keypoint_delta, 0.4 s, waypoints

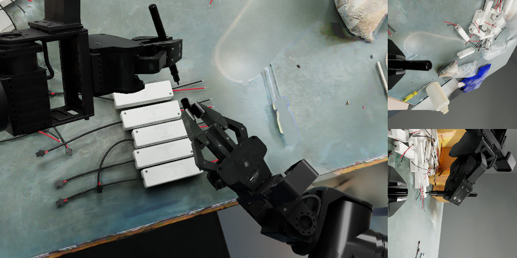R 166 579 171, -67 3 74, 74 1 67, 12. L 112 510 239, 81 39 45, 57 -69 -44, 12. Camera 719, 27 93 24, 96 -28 0

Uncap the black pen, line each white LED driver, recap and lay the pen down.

R500500500509500508492500492 L502508492492502511506486500
